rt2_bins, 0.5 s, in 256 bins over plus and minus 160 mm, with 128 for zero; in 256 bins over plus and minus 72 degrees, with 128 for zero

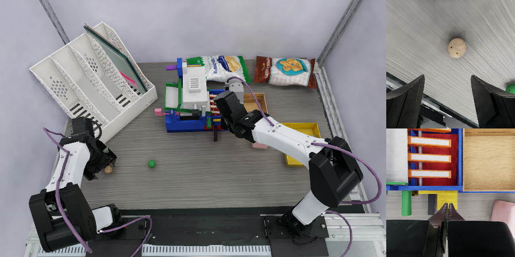R 362 -94 137, 74 2 -68, 1 -100 -2, 0. L 195 359 71, 16 17 -97, 73 -68 0, 64. Camera -140 21 964, 49 2 -87, -1 -100 -2

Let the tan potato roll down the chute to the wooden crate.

0 128 128 128 128 128 128 255 129 128 128 128 128 128 61
